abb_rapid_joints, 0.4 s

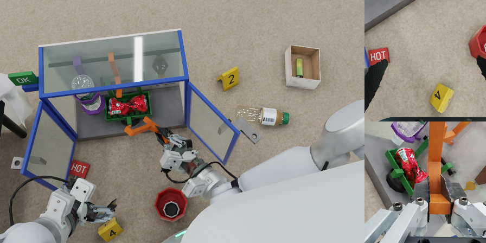R joints -13 68 -92 83 33 -1 67, 454 47 187, 87 44 -22, 46 -60 65, 14. L joints -32 -18 121 -118 -67 1 -16, 321 231 202, 44 -37 -82, -66 -75 -2, 100. Camera 103 66 1172, 34 -9 -94, -25 -97 0
T_ROB_R: MoveAbsJ [-12.6,67.5,-92.2,82.9,32.7,-1.2,66.5], vmax, fine, tool0;
T_ROB_R: g_MoveTo 13.9;
T_ROB_L: MoveAbsJ [-32.0,-18.1,121.3,-117.8,-67.0,1.3,-16.3], vmax, fine, tool0;
T_ROB_L: g_MoveTo 100.4;

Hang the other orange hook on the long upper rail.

T_ROB_R: MoveAbsJ [-20.7,75.6,-73.2,76.1,45.9,9.6,72.5], vmax, fine, tool0;
T_ROB_R: g_MoveTo 0.0;
T_ROB_L: MoveAbsJ [-30.9,-17.7,120.3,-117.7,-66.7,1.3,-15.1], vmax, fine, tool0;
T_ROB_L: g_MoveTo 101.0;
